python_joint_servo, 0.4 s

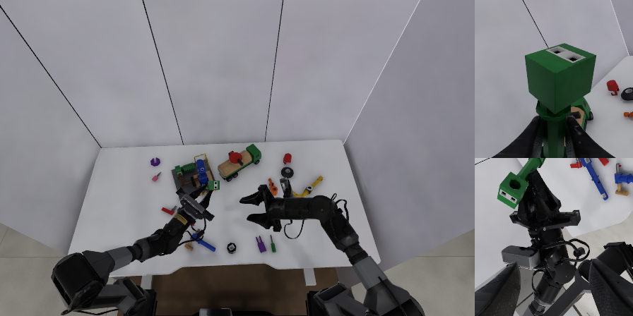R joints 26 68 -60 54 56 46, 209 -50 345, 20 84 -51, -53 -34 -77, 54. L joints -42 78 -26 -14 -47 38, 314 82 263, 85 -52 -6, -48 -75 -45, 18. Camera -105 -28 1071, 56 1 -83, 2 -100 -1
right.servo_j([0.461, 1.181, -1.055, 0.939, 0.976, 0.797])
right.gripper.move(0.054)
left.servo_j([-0.740, 1.366, -0.459, -0.250, -0.816, 0.664])
left.gripper.move(0.018)

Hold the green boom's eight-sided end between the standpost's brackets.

right.servo_j([0.504, 1.400, -1.164, 1.155, 0.969, 0.915])
right.gripper.move(0.053)
left.servo_j([-0.844, 1.259, -0.320, -0.365, -0.979, 0.661])
left.gripper.move(0.000)
